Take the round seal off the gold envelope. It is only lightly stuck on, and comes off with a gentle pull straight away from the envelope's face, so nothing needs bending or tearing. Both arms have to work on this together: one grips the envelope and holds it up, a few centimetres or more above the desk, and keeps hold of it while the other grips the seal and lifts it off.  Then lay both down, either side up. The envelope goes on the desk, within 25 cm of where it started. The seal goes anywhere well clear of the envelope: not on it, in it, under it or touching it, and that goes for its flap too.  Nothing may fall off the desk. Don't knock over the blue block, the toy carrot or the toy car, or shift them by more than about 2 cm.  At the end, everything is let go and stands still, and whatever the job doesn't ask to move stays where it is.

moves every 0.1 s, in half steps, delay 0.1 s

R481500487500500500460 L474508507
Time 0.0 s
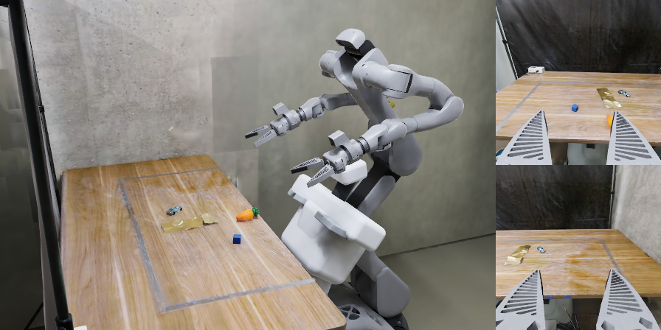C520 R501662771413538470468501595119e656612806 L543659650412534468466499594118e696610703

R462502471500500500460 L448514513
R433498445500490494460 L410526520499500497500
R412496427501482485473 L380534524499500496500
R399490416501474481482 L366532523502498490500
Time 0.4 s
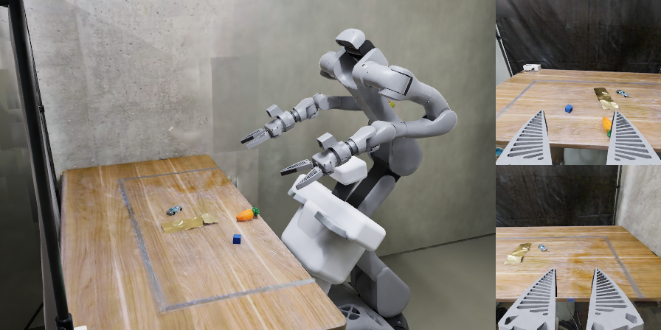C520 R492666764417545466463502593051e642629805 L528665655412537469466497594118e683627700

R393488409499470478500e204692477 L365530519501496485500
R388486406500466477500e179634523 L362528516502496484500
R385486402503466475500e139550606 L361528513504496484500
R379496405506462472500e141484626 L362528511505494487500
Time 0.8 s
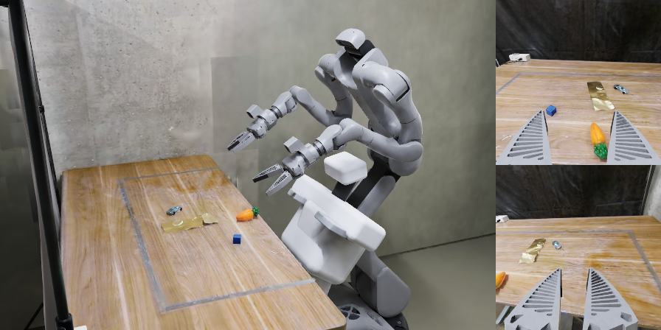C520 R480667750429553453451510587047e607652806 L506673660417547469464499593118e654651695

R369502403511458466500e132442604 L363532514505494487500
R356500405512456462500e132404574 L363536514504496484500
R344496409514456462500e149370540 L364538512504496482500
R334486431514464467500e195348505 L366542504506494483500
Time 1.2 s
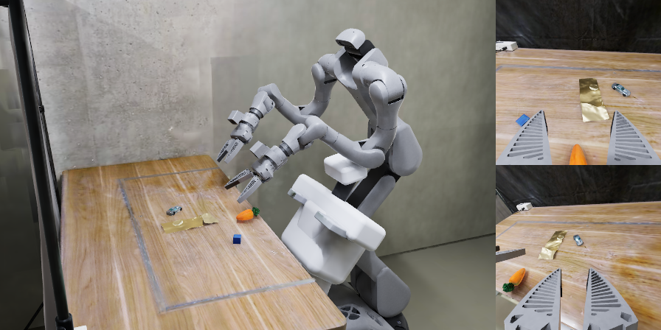C520 R467673726457565438432522570047e561648816 L477684665425559469462499592118e615656695

R344484432511470470500e250338472 L370544501506494485500e350464479
R360482436505474474500e305348450 L382542497503496486500e375462463
R371480440503478480500e345360430 L393540495504500489500
R396468458502488490500e397392439 L426526492505500493500
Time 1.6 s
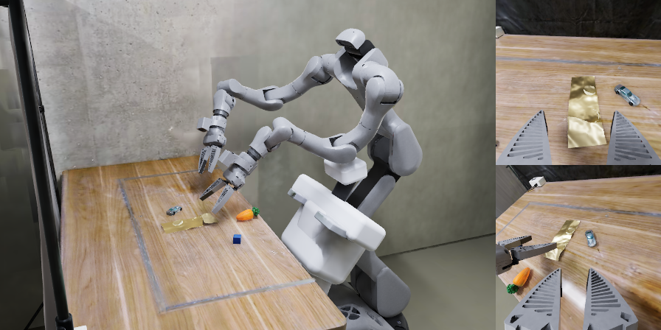C520 R451680712486575436425534556047e526628811 L455695663434568469458502591118e591650692

R423456467498494499500 L452514497503500497500
R460470481 L476506502
R484484492 L488500504e492496482
R494496500 L497498503e497500484
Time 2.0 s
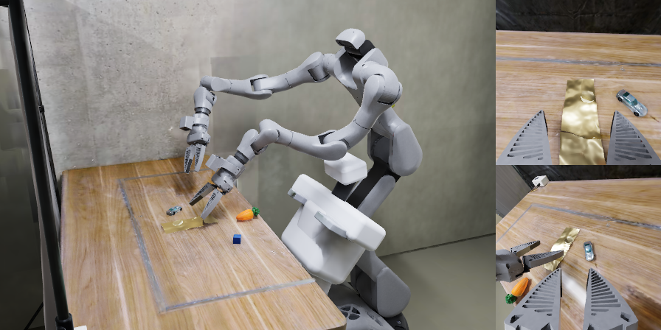C520 R442674708488575435423535554047e516617804 L449697663435570470458501591118e583647689

L499500497
hold
L497498503
L499500504
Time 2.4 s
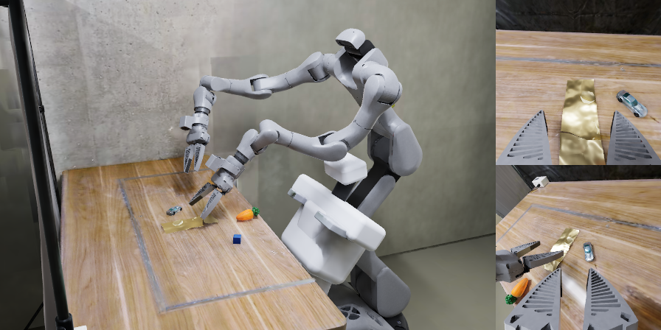C520 R442674708488575435423535554047e515617804 L449697662435569469458501591118e583647688

L499500504
hold
hold
hold
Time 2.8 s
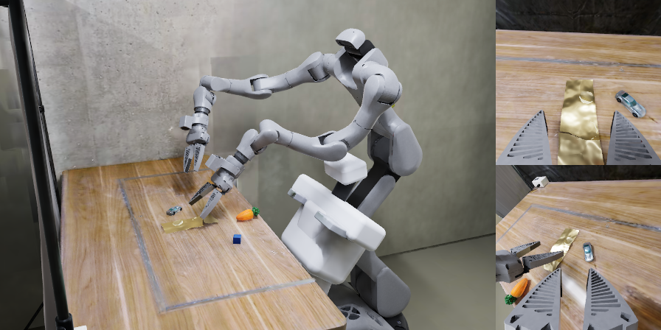C520 R442674708488575435423535554047e515617804 L449697663435570470458501591118e583647687

L487512495
L473522488
L468530484
L465532485e478486456
L474530488e482488455
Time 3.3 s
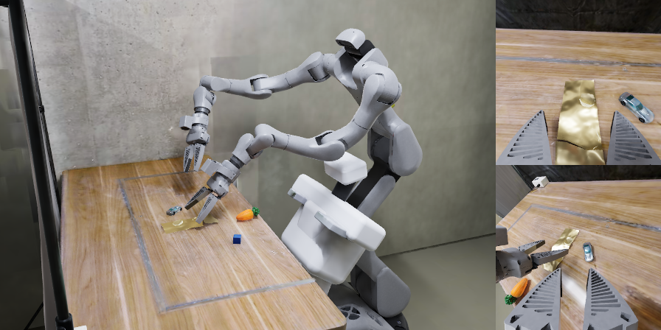C520 R442674708488575435423535554047e515617804 L444702662435570470459500591118e580645685

L486526476
L494518487
L496512499
L497506503e497498484
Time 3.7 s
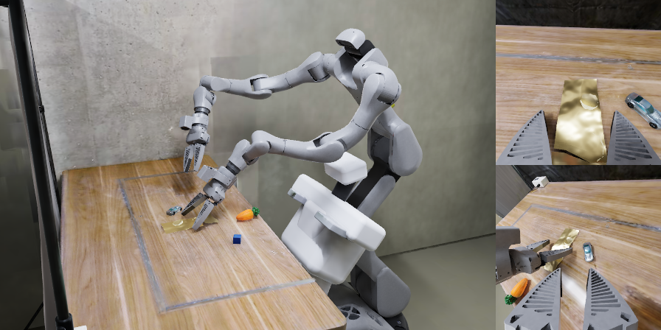C520 R442674708488575435423535554047e515617804 L442707659435569469458501591118e578644679

L497502503e497498484
L502500490
L499500496
hold
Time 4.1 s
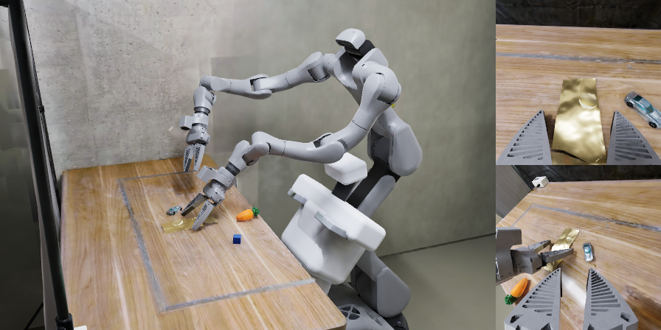C520 R442674708488575435423535554047e515617804 L441707659435569470458501591118e578644677

hold
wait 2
L500498500500500500460
L500500500500500500460
L500500500500500500472
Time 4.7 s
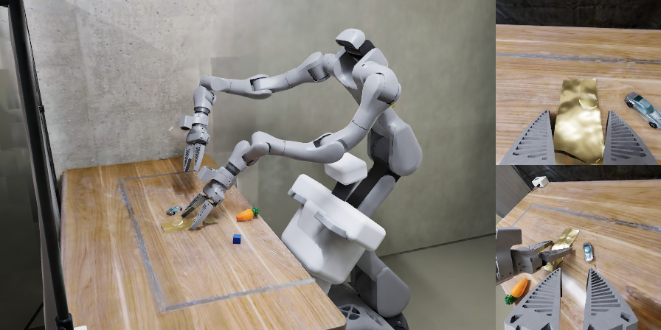C520 R442674708488575435423535554047e515617804 L441707660435569470458501591077e578644677

hold
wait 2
R500502487 L502486501500500500507
R499504474 L502470501
R498508452 L503446510492514499500
